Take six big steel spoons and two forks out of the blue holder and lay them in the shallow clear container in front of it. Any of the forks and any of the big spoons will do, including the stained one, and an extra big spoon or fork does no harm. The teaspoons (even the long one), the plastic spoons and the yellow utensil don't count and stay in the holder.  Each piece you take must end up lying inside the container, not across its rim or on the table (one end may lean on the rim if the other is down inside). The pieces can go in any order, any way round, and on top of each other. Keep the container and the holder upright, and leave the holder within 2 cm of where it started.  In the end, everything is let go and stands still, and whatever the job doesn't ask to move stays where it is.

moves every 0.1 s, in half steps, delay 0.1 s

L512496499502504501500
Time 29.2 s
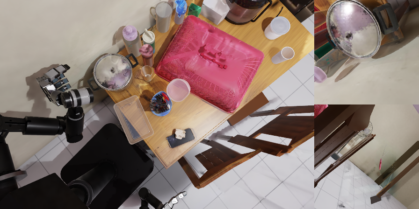C583 R545778155565535567429498570114e481776096 L385737324564538567472592474114e397739247

R500500496 L521494497504508502500
R500500496 L525494499503510504500e492512516
L523494498503508504500e491512522
L521494499504508502500
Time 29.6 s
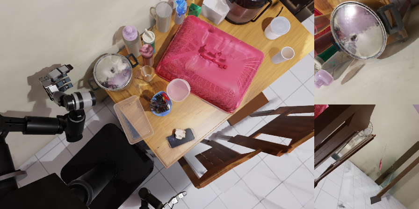C583 R545778155565535567429498570114e481776096 L390736324567537564469593479114e397740248

L521494497502508501500
L519496498502506501500
L510498498e495506511
L510498498501504503500e496506513
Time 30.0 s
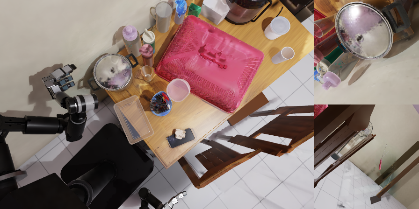C583 R545778155565535567429498570114e481776096 L394734324570536562467593482114e396740248

L512498499501504503500
L512498497502504501500
L512498497502504501500
L510498498501504503500
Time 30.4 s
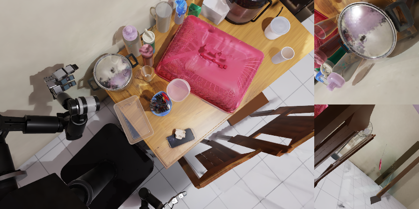C583 R545778155565535567429498570114e481776096 L397733324571536560466593485114e396741249

L510500498501504503500
L508500497
L505500498500502500500
L505500498500504500500e497504510
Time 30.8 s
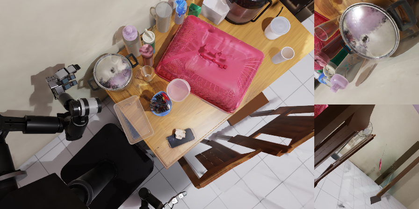C583 R545778155565535567429498570114e481776096 L399733324573536558464593487114e396741249

L505500498e497504510
L504500500502502501500
L505500498
L504500497
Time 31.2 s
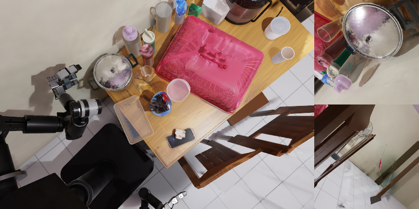C583 R545778155565535567429498570114e481776096 L401732324574535557464593489114e396741250

L504500497
L503500499499502502500
L503502499
L503502499
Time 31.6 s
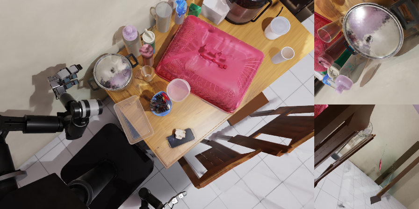C583 R545778155565535567429498570114e481776096 L402732324574536556463592489114e396741250

L502500496500502500500
L502500496
L503502499
L503502499501500503500
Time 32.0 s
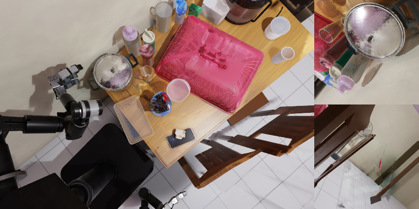C583 R545778155565535567429498570114e481776096 L403731324575536555463593490114e396741250

L504502497
L504500497500502500500
hold
hold
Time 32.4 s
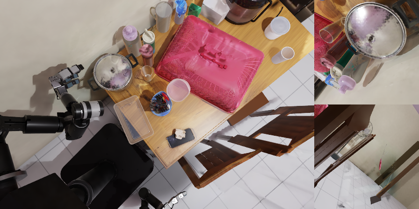C583 R545778155565535567429498570114e481776096 L404731324576536555463592492114e396741249

L498504499
L498504499
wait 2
L507496504502504501500e499502502
L529486514506518505500e496506507
L558472522514536511500e491510514
L588460525524550519500e488516521
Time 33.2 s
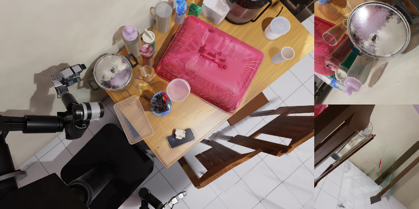C583 R545778155565535567429498570114e481776096 L409729325580536548459591499114e395742251

L615452520530562526500e484518528
L638450505534572535500e482520533
L654454481541578544500e476522540
L661468456546582551500e474522545
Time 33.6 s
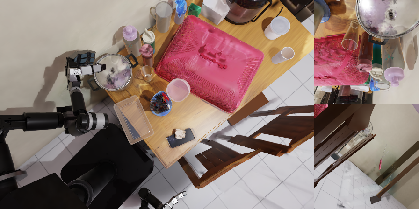C583 R545778155565535567429498570114e481776096 L436719327586549515450575543114e391746257

L663490430549584555500e470524548
L656518405552582559500e467522549
L638548389554578562500e467518550
L616578381556574563500e466516552
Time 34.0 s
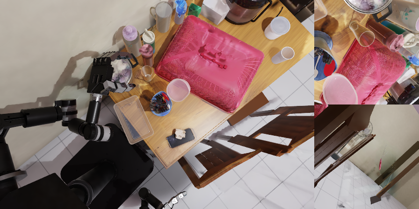C583 R545778155565535567429498570114e481776096 L470719310558581493470529591114e385750267

L589600381552570561500e465514550
L561616389548564557500e466510546
L537622402544556551500e467508544
L517618419539548543500e473504538
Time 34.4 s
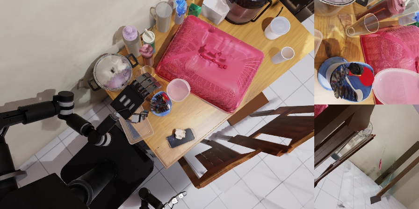C583 R545778155565535567429498570114e481776096 L487741284516598511517487598114e378753277

L504602437530540535500e475504532
L496578458522528524500e481502524
L496546476511516514500e489500513
L499516493504506506500e496500505
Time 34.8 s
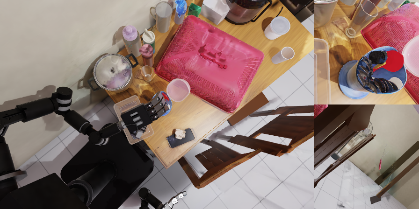C583 R545778155565535567429498570114e481776096 L488761272498596529546475585114e374753283

hold
hold
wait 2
L502508510506498496486
L503516517512496495486
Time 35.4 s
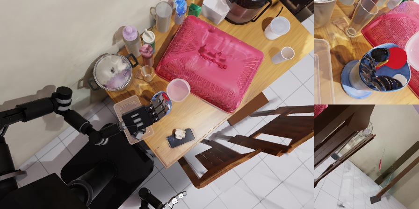C583 R545778155565535567429498570114e481776096 L488762272498595531547473584106e373754283

L504518520515496496500
L502510510508498497500
L502510510508496497485
L504514515511496496485
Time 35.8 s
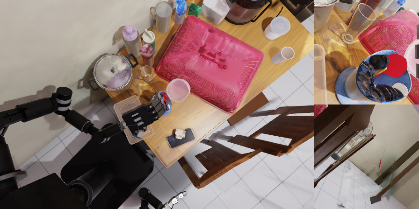C583 R545778155565535567429498570114e481776096 L489765276500592539544465583093e372754283

L504516515511496496500
L502512514510498498500
L501512512510498498486
L502510510508496497486
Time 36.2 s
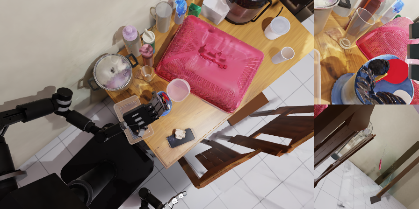C583 R545778155565535567429498570114e481776096 L490768279501589545541458581078e372755282

L502510510507498499500
L503508508507498499500
L503508508506498496500
L502506505505498498500
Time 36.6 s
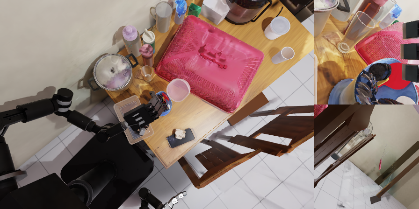C583 R545778155565535567429498570114e481776096 L490771281501587550539454580071e372755282

L501504507
L502506505504500497486
L500506504504500497486
L500504504504498500500
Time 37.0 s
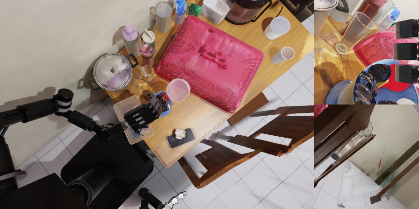C583 R545778155565535567429498570114e481776096 L490772282502585552537451579057e372755281

L502504505
L501504503503500499500
L501504503
L501504503503498499500
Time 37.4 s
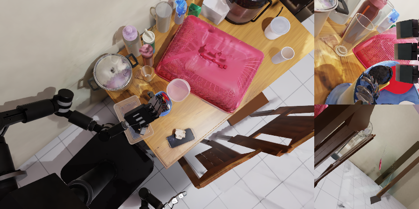C583 R545778155565535567429498570114e481776096 L490773283501584554537449578057e372755281

L501504503
L501502503503500499500
L500504504
hold
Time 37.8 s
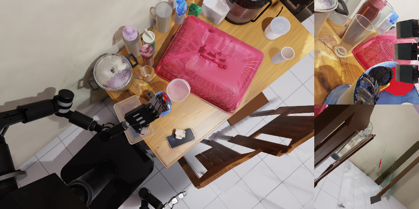C583 R545778155565535567429498570114e481776096 L491774284502583556536447577057e373755281

L500502500503500499500
L501502503
L500504504503498499500
L501504503
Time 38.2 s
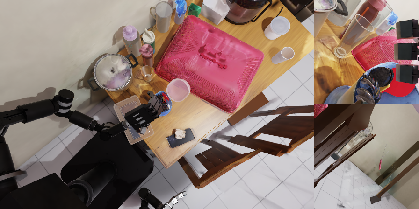C583 R545778155565535567429498570114e481776096 L491774285502582557535446576057e373755281

L502502501503500499500
L501502503
hold
hold
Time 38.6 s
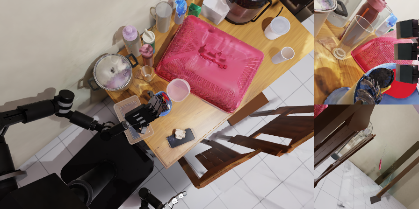C583 R545778155565535567429498570114e481776096 L491775285502581558535445576057e373755280

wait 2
L501510498
L503518499
L510510503507500495500
L518502504512502488500
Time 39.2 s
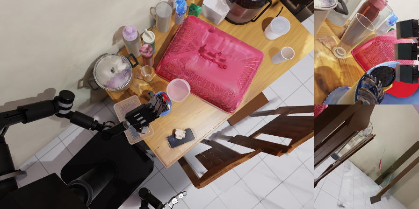C583 R545778155565535567429498570114e481776096 L491777286503581559534444575057e374755279

L520498505516502486500
L520496505516502486500
L513502500505506498493
L510508494497508512493
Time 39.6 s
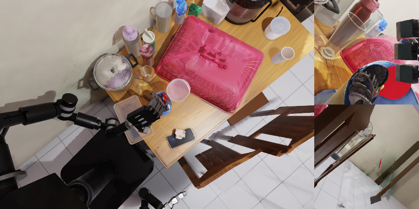C583 R545778155565535567429498570114e481776096 L495778286511575566530434569053e377753276

L510514498492508516492
L509512500492510516490
L507510499493510514500
L505510498494510513495
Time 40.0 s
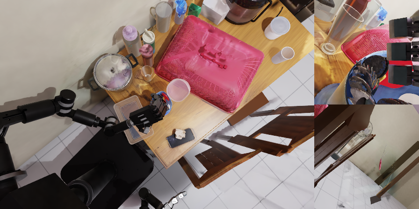C583 R545778155565535567429498570114e481776096 L497780285507578562542442569040e376752281

L504510500494510513500
L504506502494506508500
L504504500494506508496
L504506500495508511495
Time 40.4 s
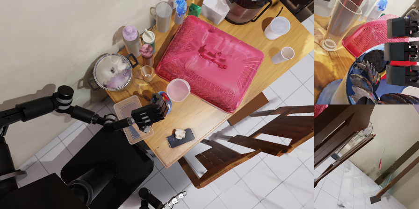C583 R545778155565535567429498570114e481776096 L498782285504581558551448569033e375751286

L504506500496508509500
L504506500495506506491
L502506501492504507491
L502506501494502508500
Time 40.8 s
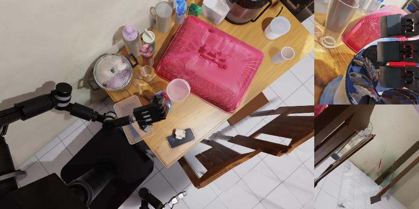C583 R545778155565535567429498570114e481776096 L499783285502584554558455568021e374749289

L502504501495502506500
L502504501494504504500
L502504501494504504500
L502504501496502505500
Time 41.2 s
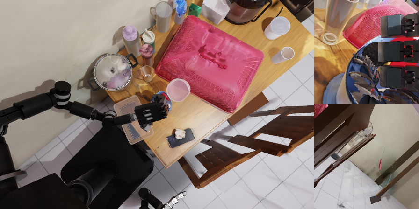C583 R545778155565535567429498570114e481776096 L500784285500586550561460569021e374748291

L502504501496502505500
L502504501495502506491
L502504501492502507491
L502504501490504506500
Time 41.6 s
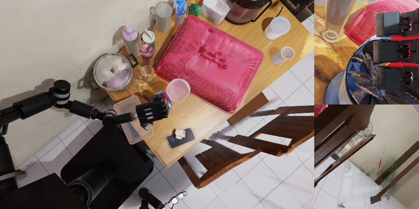C583 R545778155565535567429498570114e481776096 L500785285497588547564466569012e374747292

L502504501493504505500
L502504501493502505500
L502504501492502507500
L502502501494502504500
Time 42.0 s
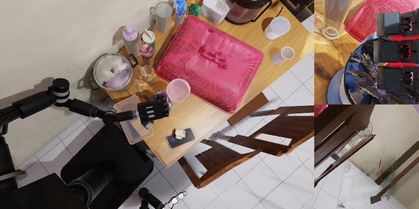C583 R545778155565535567429498570114e481776096 L501784285494590542567472569012e374746293

hold
hold
hold
hold
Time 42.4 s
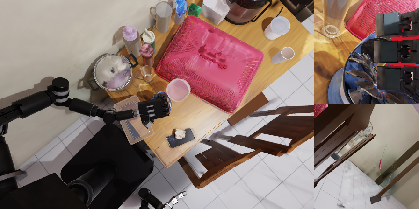C583 R545778155565535567429498570114e481776096 L501784285494591540567474569012e375746294

L496502503510494503500
L493500505519490507500
L493502501513492502500
L495504502508494497500
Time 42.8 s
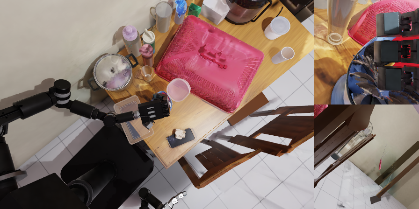C583 R545778155565535567429498570114e481776096 L500785286489588547565470570012e376746292

L498508504498498504489
L501512503487502509489
L499510502487504509500
L499508502490504506500
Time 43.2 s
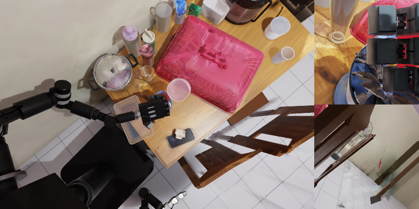C583 R545778155565535567429498570114e481776096 L500786287486588545565474571000e376746291

L500506500494502504500
hold
L497490496
L495480491
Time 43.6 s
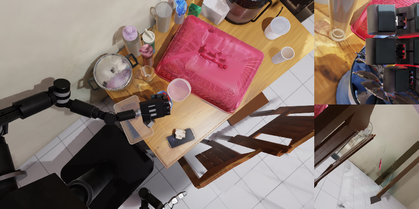C583 R545778155565535567429498570114e481776096 L500786287485589542567478571000e377745293

L492472489
L491462487
L488454483
L488446479
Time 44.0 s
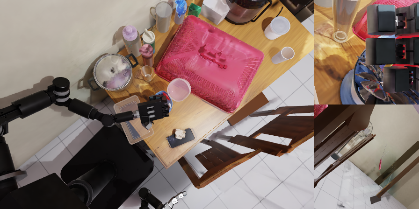C583 R545778155565535567429498570114e481776096 L497780284484590542567479571000e377743295

L485438475
L484432474
L492460485
L497492496
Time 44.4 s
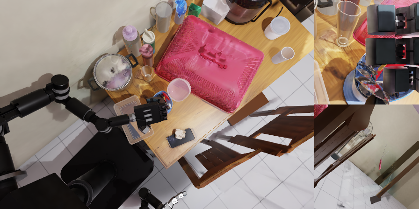C583 R545778155565535567429498570114e481776096 L495768279485590542567479571000e378739297

L497500501
hold
hold
hold
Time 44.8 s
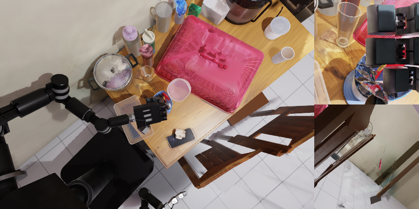C583 R545778155565535567429498570114e481776096 L494767279484590541567479571000e379738297

L491464487499492497500
L480428472496486494500
L476416466495486493500
L475416470496486494500
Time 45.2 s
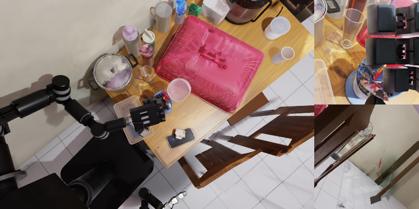C583 R545778155565535567429498570114e481776096 L491758275484591539561478576000e381737295

L475458483498492499500
L475498497501498503500e493522488
L474510503503498504500e486530489
L475514501501498503500
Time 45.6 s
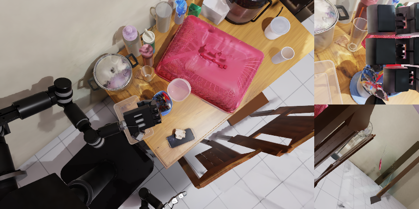C583 R545778155565535567429498570114e481776096 L486750272482591538558478579000e383738292

L475510501503500504500
L479508501
L483512503503500504500e487520494
L481518506502500505500e485524490
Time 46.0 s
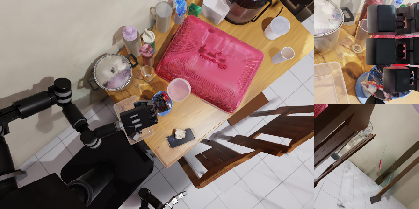C583 R545778155565535567429498570114e481776096 L481752273480590540558478578000e381740292

L480520504502500505500
L480520504504500506500
L480518504502500505500
L479518503502502505500
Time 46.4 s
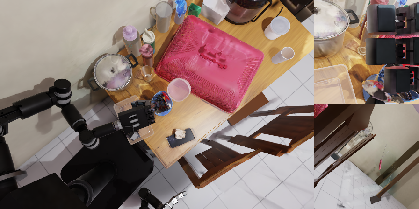C583 R545778155565535567429498570114e481776096 L477756274477588542559478578000e378744291

L488512503e485518495
L489514504503500504500e487520489
L485520504504500506500
L482522505505502509500
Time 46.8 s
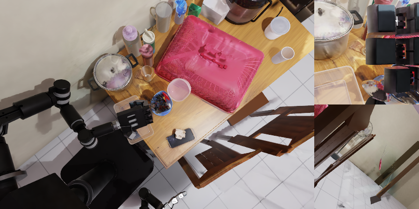C583 R545778155565535567429498570114e481776096 L474760275474586544560479577000e375747291

L482522505505502509500
L483520503505502509500e488516492
L483520503505502507500e487518489
L488516501
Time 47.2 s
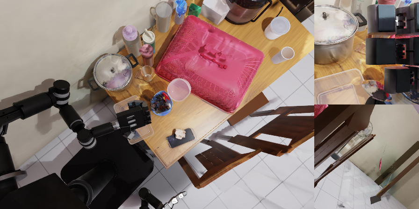C583 R545778155565535567429498570114e481776096 L470765275469582548562480575000e374748291

L490514502504500506500
L487520505506502510500
L487522505505502512500
L487522505505502512500e492516485
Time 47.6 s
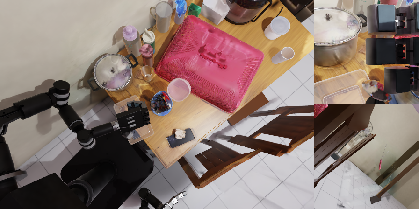C583 R545778155565535567429498570114e481776096 L467768276465579551564481574000e372750291

L485524504506502510500e486522482
L487522500503500508500
L490520502504500506500
L489524504505502507500
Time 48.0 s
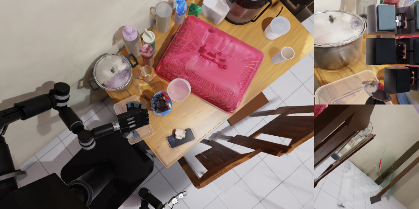C583 R545778155565535567429498570114e481776096 L464773277460574554566483573000e371752289

L489524504505502509500
L490524502503502508500e486520482
L489524504504502506500e484524479
L493528501
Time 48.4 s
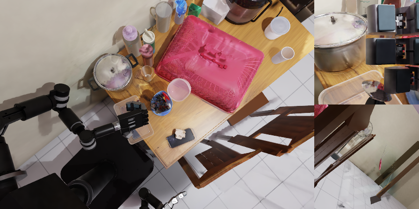C583 R545778155565535567429498570114e481776096 L462778278457569557568484571000e369754287

L496528500501500503500
L497526501
L497520501
L498520499e488516483
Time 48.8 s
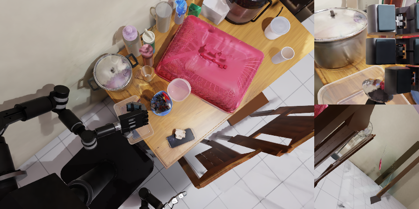C583 R545778155565535567429498570114e481776096 L461783278456569558569485571000e367757285

L500526500e485518480
L500530500
L500516500
L500510491
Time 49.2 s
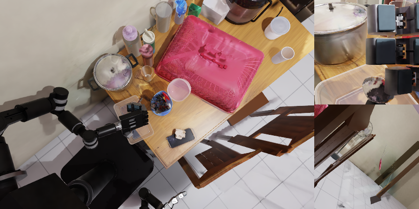C583 R545778155565535567429498570114e481776096 L461789278455568558569485571000e364759283

L501514480
L500516478
L501516480
L509514482498502499500e496510480
